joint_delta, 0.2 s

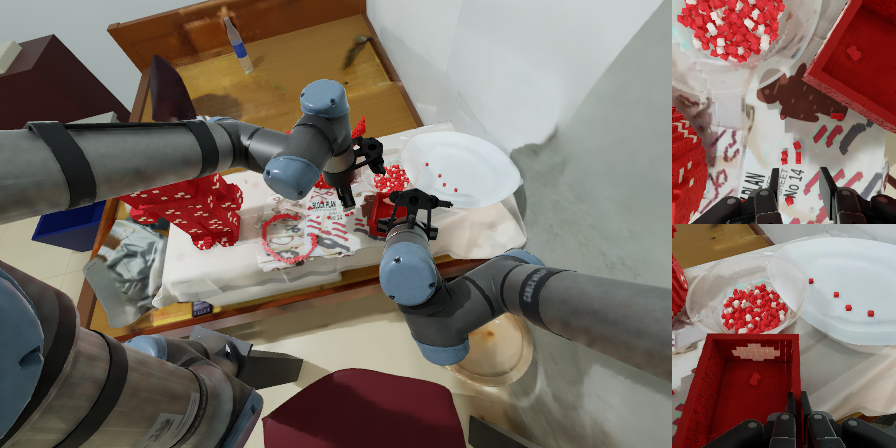R joints 132 -63 123 -185 -115 31, 442 24 69, 68 4 -74, 4 -100 -2, 7. L joints -100 -102 -117 -51 90 48, 466 185 69, 0 0 -100, -85 -53 0, 36. Camera 121 27 654, 42 25 -88, 27 -95 -14

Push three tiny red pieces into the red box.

R500500500500500500493 L505493491513500505499
